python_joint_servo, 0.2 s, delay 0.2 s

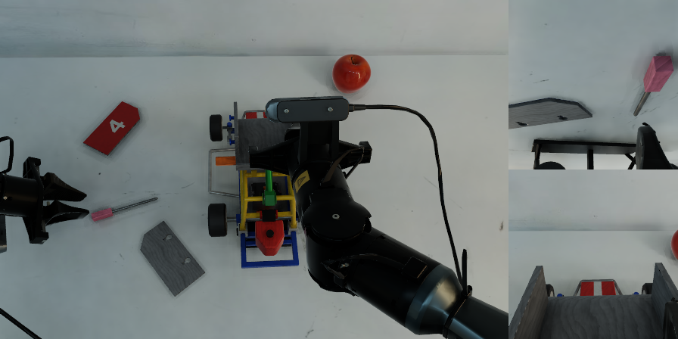R joints 45 102 -78 -77 40 92, 442 -43 243, 91 4 -40, 4 -100 0, 5. L joints 24 119 -82 -46 67 -65, 417 314 65, 23 -62 -75, 95 33 2, 25. Camera 97 23 684, 53 0 -85, -1 -100 0
right.servo_j([0.786, 1.773, -1.356, -1.351, 0.697, 1.610])
right.gripper.move(0.005)
left.servo_j([0.415, 2.079, -1.433, -0.803, 1.173, -1.127])
left.gripper.move(0.025)

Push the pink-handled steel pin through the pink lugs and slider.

right.gripper.move(0.000)
left.servo_j([0.449, 2.114, -1.441, -0.813, 1.190, -1.103])
left.gripper.move(0.026)
